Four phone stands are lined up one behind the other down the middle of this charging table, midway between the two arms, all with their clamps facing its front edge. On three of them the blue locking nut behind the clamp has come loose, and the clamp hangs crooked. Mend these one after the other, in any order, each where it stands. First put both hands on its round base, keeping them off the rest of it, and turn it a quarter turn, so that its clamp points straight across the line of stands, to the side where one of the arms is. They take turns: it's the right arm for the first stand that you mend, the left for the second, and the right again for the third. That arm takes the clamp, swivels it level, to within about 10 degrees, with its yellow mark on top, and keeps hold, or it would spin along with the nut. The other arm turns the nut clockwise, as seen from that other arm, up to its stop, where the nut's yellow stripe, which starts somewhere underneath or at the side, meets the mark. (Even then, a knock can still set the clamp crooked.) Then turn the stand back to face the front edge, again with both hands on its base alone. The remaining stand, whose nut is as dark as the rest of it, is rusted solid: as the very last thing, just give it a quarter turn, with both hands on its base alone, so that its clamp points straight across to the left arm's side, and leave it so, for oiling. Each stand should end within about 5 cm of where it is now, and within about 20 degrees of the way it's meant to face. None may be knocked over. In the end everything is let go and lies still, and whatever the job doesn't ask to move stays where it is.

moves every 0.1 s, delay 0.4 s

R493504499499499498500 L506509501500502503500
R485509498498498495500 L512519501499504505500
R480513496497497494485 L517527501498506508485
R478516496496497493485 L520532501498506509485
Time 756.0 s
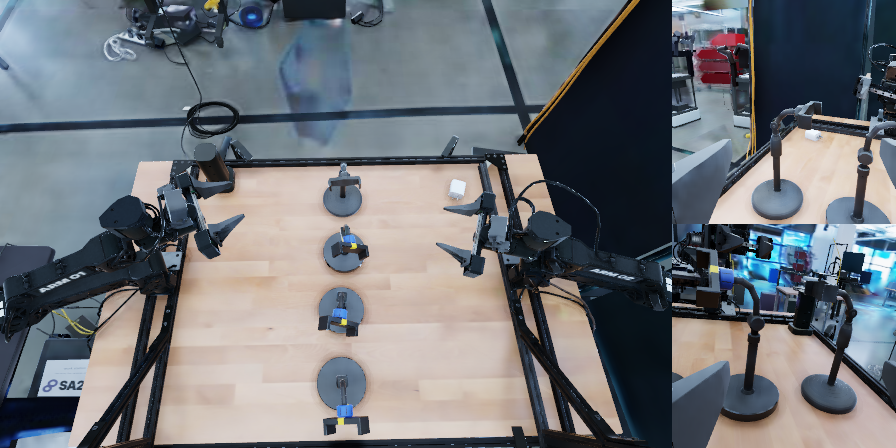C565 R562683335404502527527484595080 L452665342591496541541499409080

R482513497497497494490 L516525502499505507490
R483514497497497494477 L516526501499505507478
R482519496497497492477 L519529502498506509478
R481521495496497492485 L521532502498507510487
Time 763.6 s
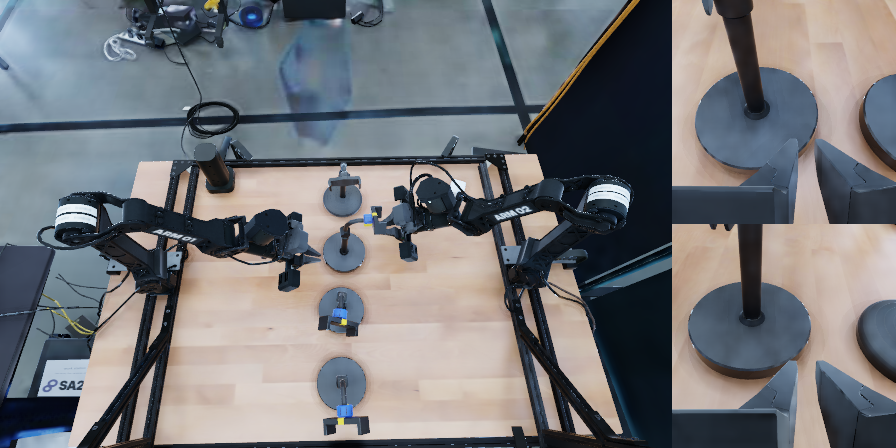C565 R529713346413550503496486599010 L494712327580560499500498400008

R507476494516495510517 L509469507499500503510
R507475494516494509524 L510470507498500503515
R508476494515494509517 L510471507498500503510
R507475494515495510517 L512471507499499503510
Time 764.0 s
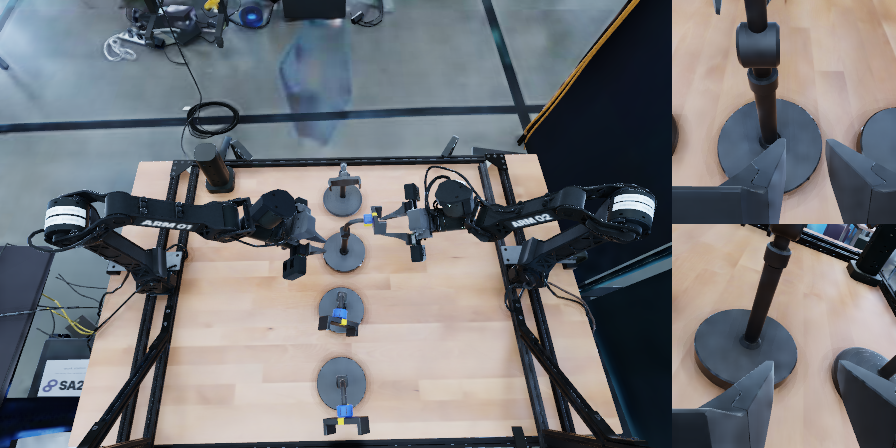C565 R532704344407536506492464593036 L497700330578563498501496400022

R507476493515495510510 L512472507499499503505
R506475493516495510506 L514472507498500503500
R505476493516495510500 L515472507498500503500
R502475492516495510500 L518473506498500503500
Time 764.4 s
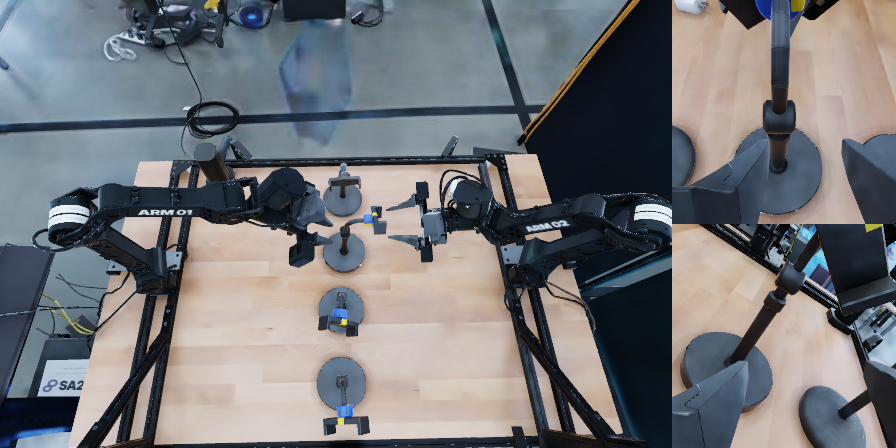C565 R535694342403522504491444583062 L502687333575566497502494400040

R500475491516494510500 L519475505499500503500
R500486494510497506500 L512487503
R500495498503499502500 L504495500
hold
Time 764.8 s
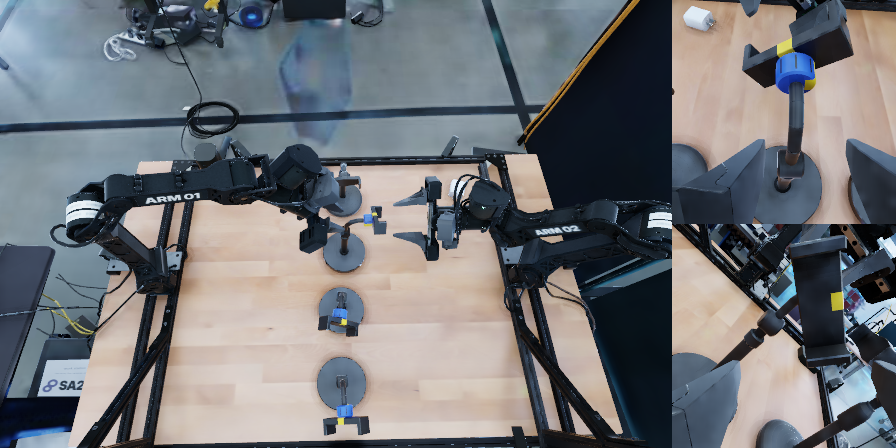C565 R537684339400507501495427568068 L508676335573569496503492400043

hold
hold
hold
hold
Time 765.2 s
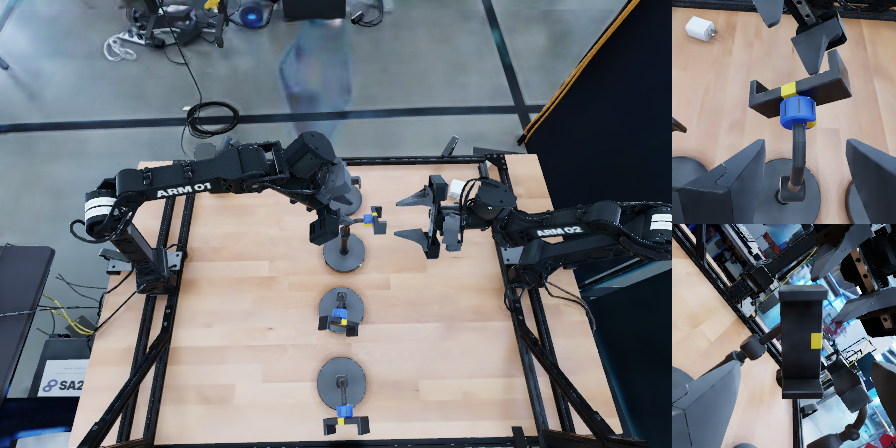C565 R537679337400501497498419559068 L512671336571570495503491400043

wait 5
R491499500501500500494 L506507500
R483500499501500500494 L512512500
R487500499500500500495 L510510500
R489499500500500501490 L508508499
R488500500500500500490 L509508499
R487500499501500500493 L509509500
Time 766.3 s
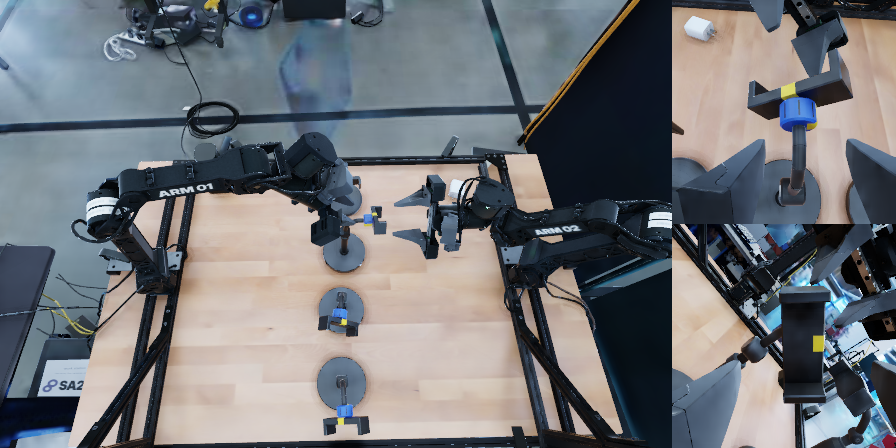C565 R534679337400501496497420559067 L513673336571570495502491400043

R490500500 L508506500
R493501500 L506505500
R494500500500501500490 L505504500
R494501500500501500490 L504504500
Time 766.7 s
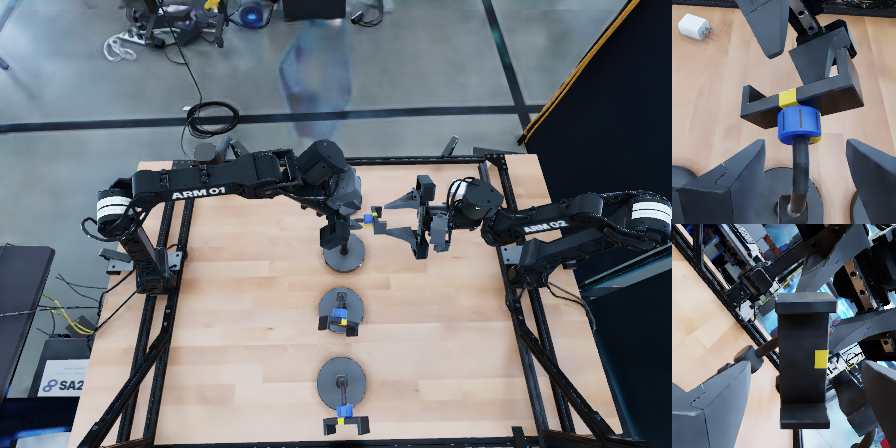C565 R529679337400500496498419559057 L517677336571570495502491400043

R494500500500500500493 L504504500
R495499500 L504504499
R495499500 L504503500
R496500500 L503503500
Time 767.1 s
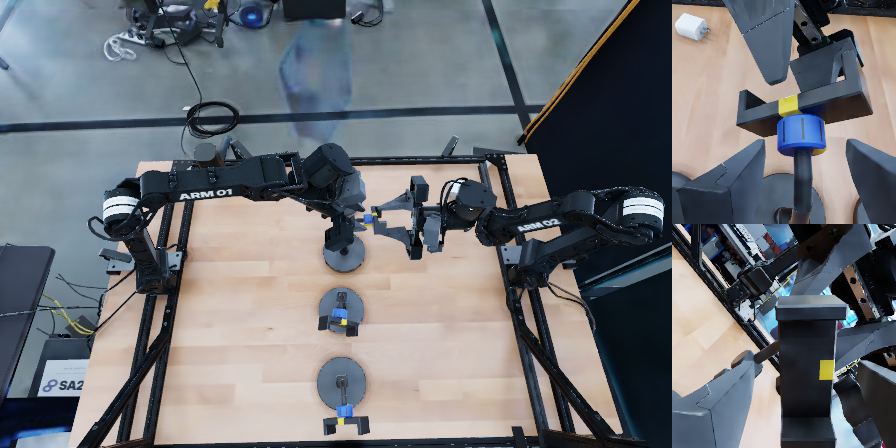C565 R526679337400500497498419559051 L519679336571570495502491400043

R498501500500500500470 L502501500
R500501500501500500470
R500500501501501500481
R500500500500501500490
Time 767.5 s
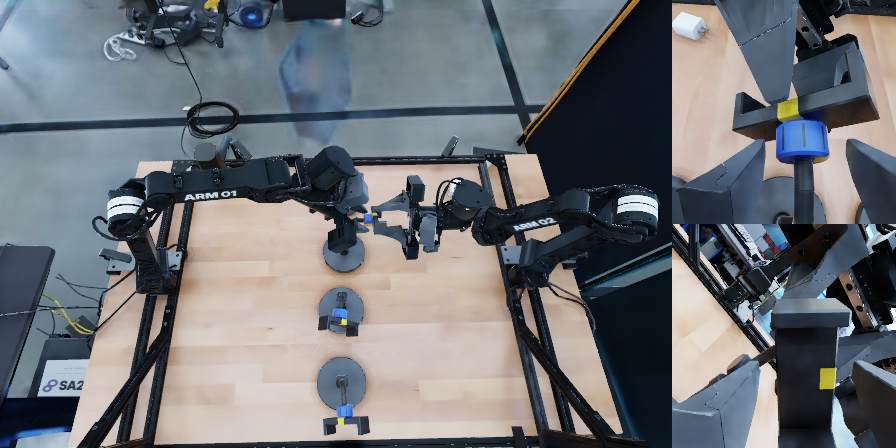C565 R524679337400500497498419559048 L521680336571571495502491400043

R500500500500500500490
R500501500500500500490
R500500500512500500490
R500500500524501500490
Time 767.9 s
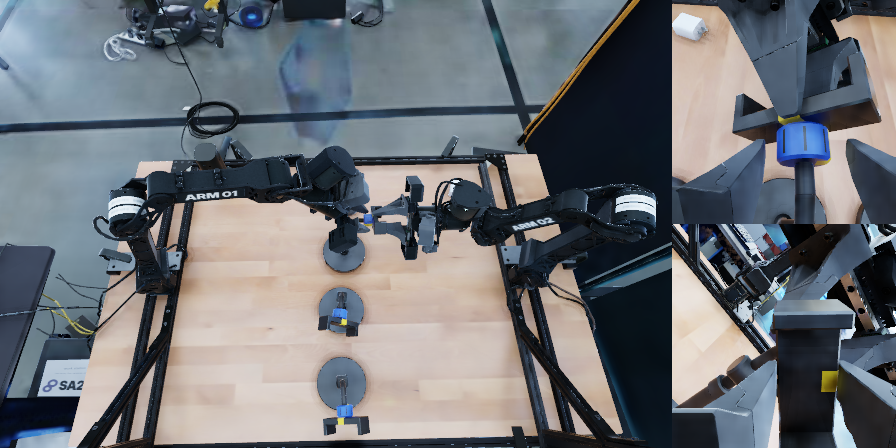C565 R524679337400500497498419558030 L521680336571570495502491400043

R500500500530501501490
R500500500529501501490
R501500501529501501490
R500500501529501501490
